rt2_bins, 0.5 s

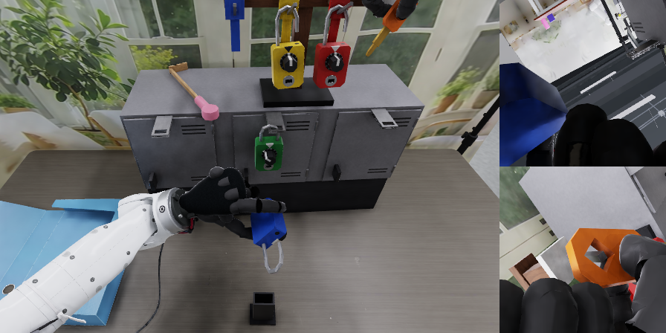R 564 -229 557, -2 -22 -97, -95 -29 9, 4, tips -23 -146 194, -15 -148 186, -16 -120 109, -5 -119 103, 9 -115 89. L 403 -40 266, -3 -78 -63, 17 -62 77, 54, tips -50 140 180, -32 200 181, -9 140 101, 4 137 77, 16 137 66. Camera 78 -9 697, 73 0 -69, 0 -100 0

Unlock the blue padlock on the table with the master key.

0 137 129 123 128 128 128 255 128 128 128 128 128 128 128 128 128 128 128 128 128 128 128 128 128 128 128 128 128 172 128 128 128 128 128 128 128 128 128 128 128 128 128 128 128
